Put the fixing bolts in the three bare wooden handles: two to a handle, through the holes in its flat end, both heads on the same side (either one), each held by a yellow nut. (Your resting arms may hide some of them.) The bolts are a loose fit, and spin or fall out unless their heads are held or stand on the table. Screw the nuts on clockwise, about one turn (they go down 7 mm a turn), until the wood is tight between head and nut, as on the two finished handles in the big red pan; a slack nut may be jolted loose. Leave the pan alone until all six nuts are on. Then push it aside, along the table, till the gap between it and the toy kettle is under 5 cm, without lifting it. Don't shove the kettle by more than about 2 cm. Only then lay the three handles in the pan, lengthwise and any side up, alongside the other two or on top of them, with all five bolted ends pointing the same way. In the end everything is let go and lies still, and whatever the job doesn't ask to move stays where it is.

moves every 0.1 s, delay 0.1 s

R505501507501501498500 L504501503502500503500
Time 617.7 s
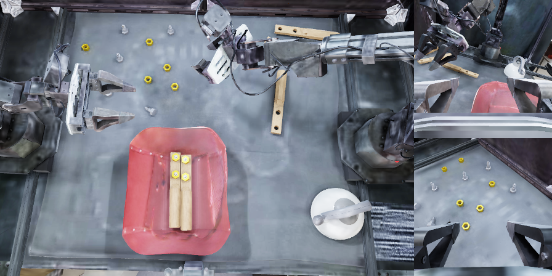C573 R501678354433565536445489417062 L467651313599513509488523597063

R510503515502502496500 L509502506503500505500
R523506533505504490500 L514500509505499506500
R535509550507506486500 L517498512507499507500
R547511560506507483500 L519497512508499507500
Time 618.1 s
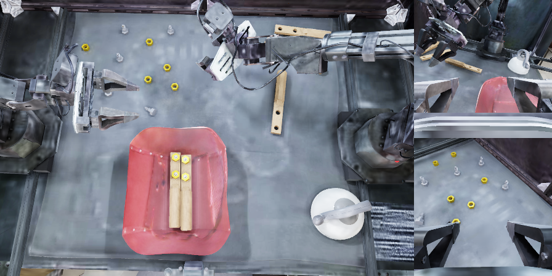C573 R508681362441570541442499418062 L470653314597521510487517598063

R552510561505507482500 L520497514508499507500
R557510557503506481500 L521499516508499508500
R559510553501505480500 L522500518509499509500
R563510546498502480495 L524501523510500512500
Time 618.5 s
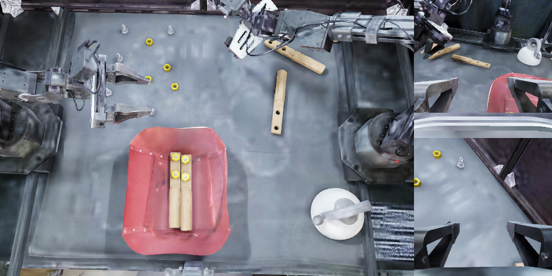C573 R526686379460579546440516421062 L476655318595529512485507599063

R567511541495501480495 L525501526511500513500
R570511534490499482495 L527504535513501516500
R572511528487497483500 L529507541514502519500
R574510519483492487500 L530511552515504523495
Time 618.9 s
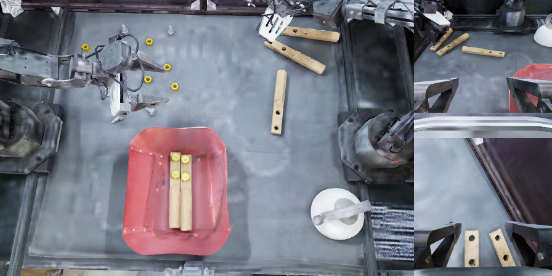C573 R551691390481590538449524418057 L485659326588545517487488598063

R575509512480488491500 L529514560513504526495
R570503505479483501495 L522517568511505528495
R566498500478479508495 L515519571510507530500
R544501500485485511500 L505520574508509530500
